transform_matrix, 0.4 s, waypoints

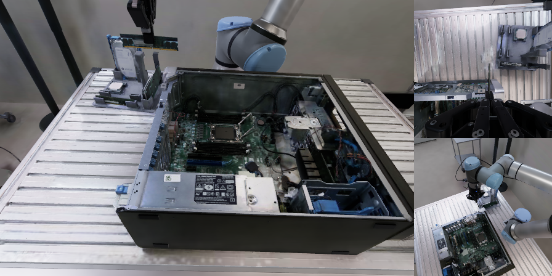R 262 -229 270, -1 0 -100, -100 8 1, 3. Camera 767 -107 468, -69 3 -72, 0 100 4
matrix: -0.076 -0.997 -0.006 0.262 -0.997 0.076 0.003 -0.229 -0.003 0.006 -1.000 0.270; gripper: 0.003

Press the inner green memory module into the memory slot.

matrix: -0.045 -0.999 -0.006 0.324 -0.999 0.045 0.003 -0.147 -0.002 0.006 -1.000 0.337; gripper: 0.000
